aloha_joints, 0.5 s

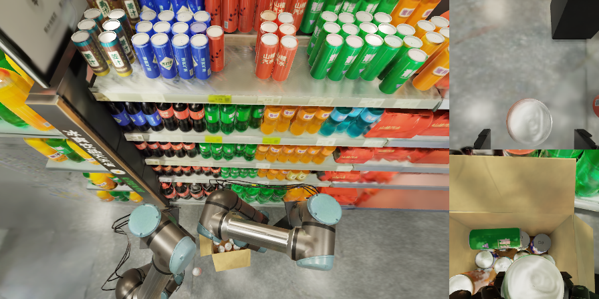R joints -200 22 106 -225 -104 -118, 33 -30 424, 27 3 -96, 12 -99 0, 57. L joints -134 49 55 -182 -100 -42, -236 427 160, 25 0 -97, 0 -100 0, 86. Camera -155 48 2001, 45 -3 -89, -6 -100 0
[-2.332, 0.847, 0.955, -3.182, -1.747, -0.741, 0.98, -3.495, 0.378, 1.847, -3.924, -1.814, -2.059, 0.65]

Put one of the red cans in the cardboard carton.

[-2.365, 0.978, 0.739, -3.100, -1.759, -0.780, 0.90, -3.559, 0.588, 1.494, -3.787, -1.798, -2.114, 0.20]
